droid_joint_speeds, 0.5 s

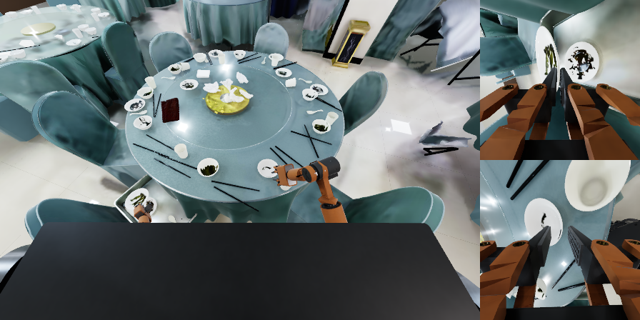R joints 113 -85 -109 -102 9 96 99, 430 -181 97, 44 10 -89, -87 -20 -45, 26. L joints -66 -81 112 -81 62 55 -18, 342 565 -123, 51 55 -66, -46 -47 -75, 5. Torso joints 27. Base. Camera 58 -1 823, 54 -1 -84, 0 -100 1

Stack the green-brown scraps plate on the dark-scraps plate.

[0.00, 0.00, 0.00, 0.00, 0.00, 0.00, 0.00, 0.61, -0.16, 0.01, -0.03, 0.43, -0.02, -0.21, -0.20, 1.00, 0.000, 0.000, 0.000, 0.000]
